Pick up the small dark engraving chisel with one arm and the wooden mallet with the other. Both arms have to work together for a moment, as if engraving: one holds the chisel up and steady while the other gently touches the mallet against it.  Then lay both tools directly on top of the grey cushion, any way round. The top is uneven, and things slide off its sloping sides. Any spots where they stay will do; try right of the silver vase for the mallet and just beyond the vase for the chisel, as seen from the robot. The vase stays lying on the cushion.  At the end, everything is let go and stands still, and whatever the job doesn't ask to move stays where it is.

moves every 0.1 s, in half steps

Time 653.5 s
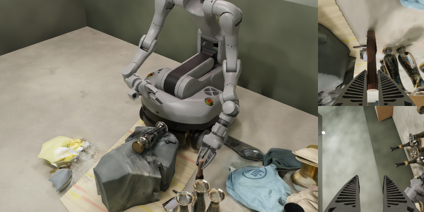C535 R501736608545479413535594495069e494726746 L554816564453576455569500428028e618728679

L503502500
L501500501
hold
hold
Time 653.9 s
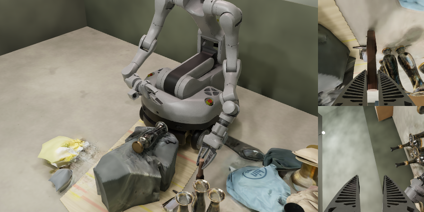C535 R501736608545479413535594495069e494726746 L554816564453576455569500428028e618728679

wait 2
L499494499
L499488499500502500500
L486488494500512500500
L476492492500520500500
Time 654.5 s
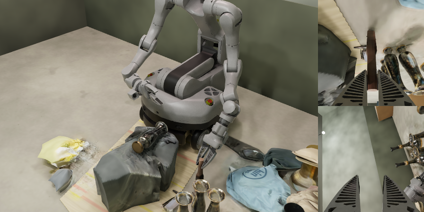C535 R501736608545479413535594495069e494726746 L553815564452576457566500425028e619728677

L471490483500522500500
L475490485499516501500
L477490486499514501500
L472494490500516503500
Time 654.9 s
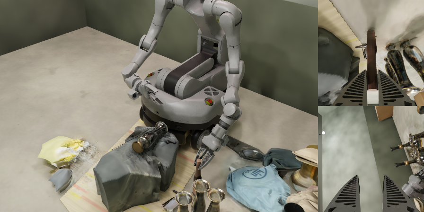C535 R501736608545479413535594495069e494726746 L550815562448577463557499418028e620725669

L472492487500516503500
L475492487500514503500
L475492490500514503500
L480492493499510501500
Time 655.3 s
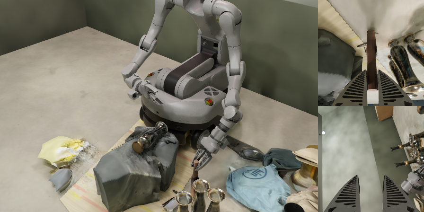C535 R501736608545479413535594495069e494726746 L546815560444577468550500413028e620723663

L483492494499508501500
L482496495500510503500
L482496492500510503500
L482494492499508501500
